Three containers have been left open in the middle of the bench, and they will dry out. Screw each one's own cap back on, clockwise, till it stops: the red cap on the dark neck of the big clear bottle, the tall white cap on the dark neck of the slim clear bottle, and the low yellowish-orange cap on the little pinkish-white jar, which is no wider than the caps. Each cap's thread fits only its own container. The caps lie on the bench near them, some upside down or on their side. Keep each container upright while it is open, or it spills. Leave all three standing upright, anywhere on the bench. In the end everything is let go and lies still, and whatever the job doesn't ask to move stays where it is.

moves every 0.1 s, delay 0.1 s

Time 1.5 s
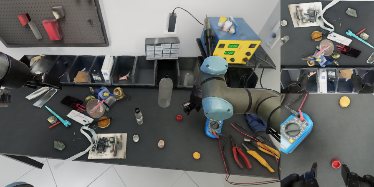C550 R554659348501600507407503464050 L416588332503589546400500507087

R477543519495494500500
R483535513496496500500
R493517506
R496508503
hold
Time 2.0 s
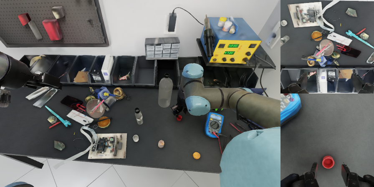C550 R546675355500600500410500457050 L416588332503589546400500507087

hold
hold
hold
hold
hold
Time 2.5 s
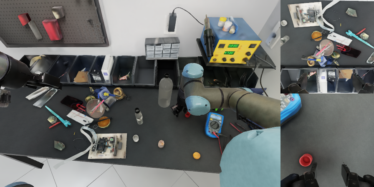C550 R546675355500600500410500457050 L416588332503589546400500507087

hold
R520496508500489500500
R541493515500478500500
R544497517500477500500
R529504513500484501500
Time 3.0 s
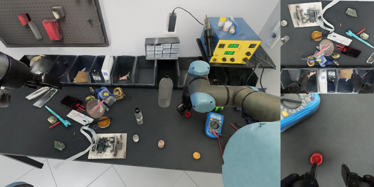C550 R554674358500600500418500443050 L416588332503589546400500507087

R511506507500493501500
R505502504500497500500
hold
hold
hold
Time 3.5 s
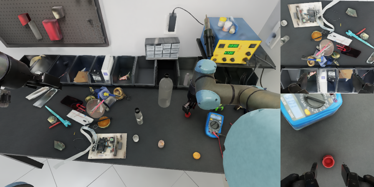C550 R559675361500600500424500435050 L416588332503589546400500507087

hold
R500515500
R501531500
R501536499
R501528499
R500518500
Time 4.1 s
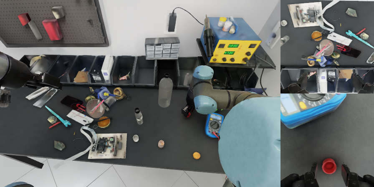C550 R559684361500600500424500435050 L416588332503589546400500507087

R500514500
R500507500500500500490
R500503499500500500490
R500501499500500500460
R500501499500500500460
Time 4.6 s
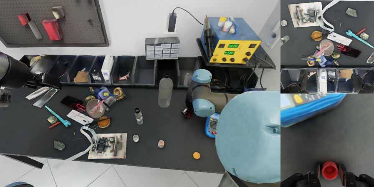C550 R559689361500600500424500435039 L416588332503589546400500507087

R501500500500500500461
R500500500500500500470
R500500500500500500470
R500500500500500500470
R495483500504498503490 L514509505495507499462
R489465500508497505490 L527518510490513498462
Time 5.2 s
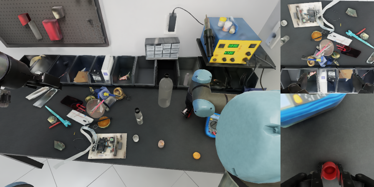C550 R559688361500600500424500435030 L417589333504589545400500508087

R463458499518493511490 L543527516482524494464
R441466497524490514490 L549529518479529492482
R429467494532487518490 L552527519477533489500
R433460493534487517490 L550522518479533488500
R443453492536488516490 L547516518481533484500
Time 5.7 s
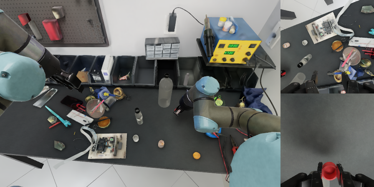C550 R539673359478592531433509426030 L436600340526596513412518543050

R450451492535489514490 L546513517482533482500
R462452492533490513490 L545510516483531480500
R468453492531492511490 L545507516484530480500
R474457493529494510490 L544505517486528477500
R476458493528495509490 L544504517486527476500
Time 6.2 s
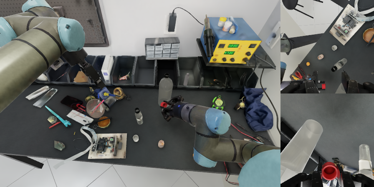C550 R519651356453558566440534428030 L457605348549582469452555569050

R479460493526496509490 L544503516487525474500
R482459493526496508490 L545503516487524474500
R482457493527497508490 L546502517489521472500
R482453492528498508490 L548502518489519472500
R480446493530499510490 L547502516490515473500
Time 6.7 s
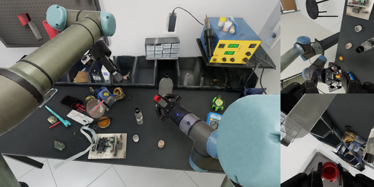C550 R510631352443518580438554443030 L477606355558549435507576564050

R480440494530500510490 L547502515490514475500
R481450500524500508490 L539502509493510481500
R484462504517501505490 L532502504495507486500
R491483505508500503490 L517502499497503493500
R496492502504500501490 L508501500499501497500
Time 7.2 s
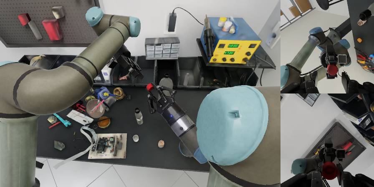C550 R502610351443481580430563465030 L494607360557522421542575551050

R500500500
hold
hold
hold
L510503487
L519507474
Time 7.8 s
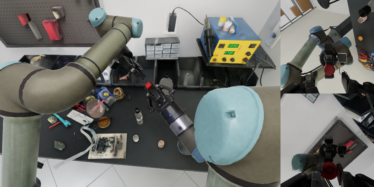C550 R502609352443479580430563466030 L495607360557521420543575551050

L522508470
L517506478
L511503487
L508502490
L504501494499500500490
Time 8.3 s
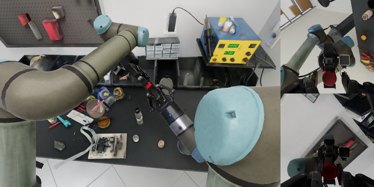C550 R502609352443479580430563466030 L503610350557521421543575551050

L502501497499500500490
L501501499500500500460
L501501500500500500460
L501501500500500500462
L500500500500500500470
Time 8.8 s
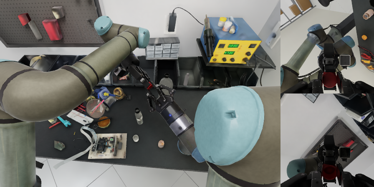C550 R502609352443479579430563466030 L504610349557521421543575550030

L501501500500500500470
L501501500500500500470
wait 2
R500501500500500500520
R500501500500500500520
R500501500500500500520
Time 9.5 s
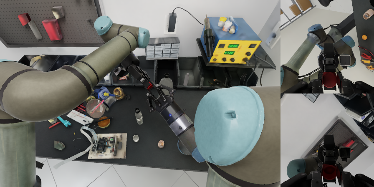C550 R502609352443479580430563467033 L504610349557521421543575550030

R499501500499500500513
R507504489 L494498514508501499490
R515506477498501501500 L489496528517503499490
R527517480491506506538 L499498538531507499490
R531525491484512510538 L514502536539510500490
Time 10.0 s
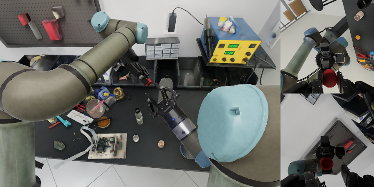C550 R505611347444480581429562466050 L502609355555531423545567559030

R529532513479517514537 L527504530544514501490
R522532526478518515523 L528503525544516502490
R515531534479519516511 L529505521542519504490
R515530533480520517500 L529505521541521505490
R516532530482522518500 L529506522539524508490
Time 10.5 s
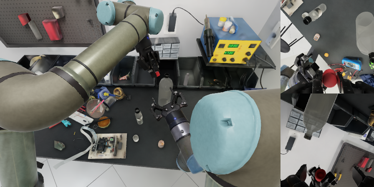C550 R516625355470500595410534471087 L513612368537577448561522576030

R519535529482524519500 L529504523538526510490
R520539526485524517500 L529506525534526512490
R521539524487522516500 L529507526532525513490
R516531520491516511500 L522511521524520511490
R511522518494511508500 L515516515518515510490
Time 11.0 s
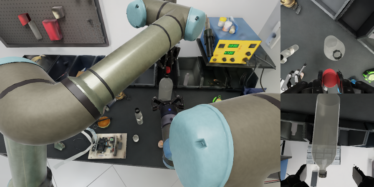C550 R524641367502520598400505501087 L526615379507599489585499552030

R504510511498505503500 L505512507508507505490
R502505505 L502506503503503503490
hold
hold
hold
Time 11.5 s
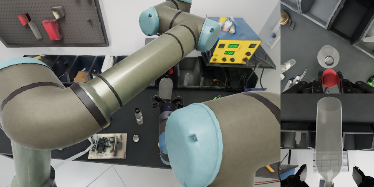C550 R526645371507524597400500508087 L528619382500600499590501543030

hold
R501502508
R502504515
R503507530
R504510538
R503509535
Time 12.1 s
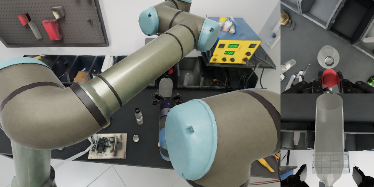C550 R526646378507524597400500508087 L528619382500600500590500543030

R503507526
R502504515
R502503512
R501502506499500500495
R501501503499500500495
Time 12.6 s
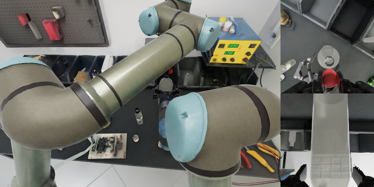C550 R527649387507524597400500508087 L528619382500600500590501543030

R501500501500500500460
R500498501501500500460
R500499501500500500460
R500500501500500500460
R500500500500500500460
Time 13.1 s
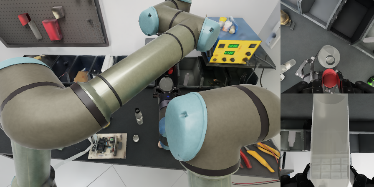C550 R527649388507524597400500507070 L528619382500600500590501543030

R500500500500500500460
hold
hold
hold
hold
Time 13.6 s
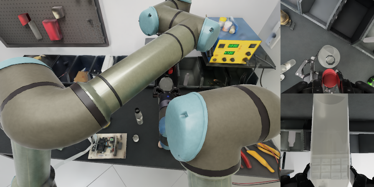C550 R527649388507525597400500507070 L528619382500600500590501543030

L498505508
L496510516
L495516518
L496517513
L498516506
L499515503
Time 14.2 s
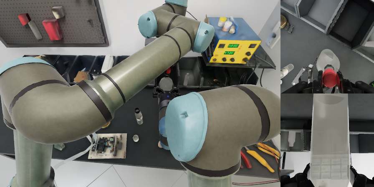C550 R527649388507525597400500507070 L527624387500600500590500543030

L500512500
L500510500
L500508500
L500507500
L500505500
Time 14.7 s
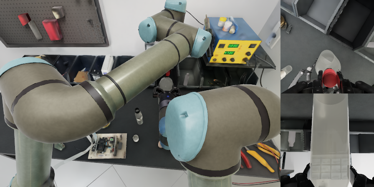C550 R527649388507525597400500507070 L526629388500600499590500543030

L500502500
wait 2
L500502500
L500503500
L500503500
hold
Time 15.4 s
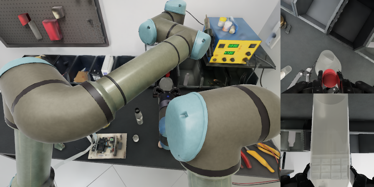C550 R527649388507525597400500507070 L526630388500600499590501543030

L500502500
L500502500
L500503500
hold
L500503500
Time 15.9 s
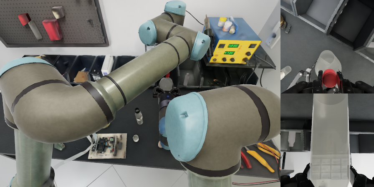C550 R527649388507525597400500507070 L526631388500600500590500543030

L500500500
hold
L500499499
hold
hold
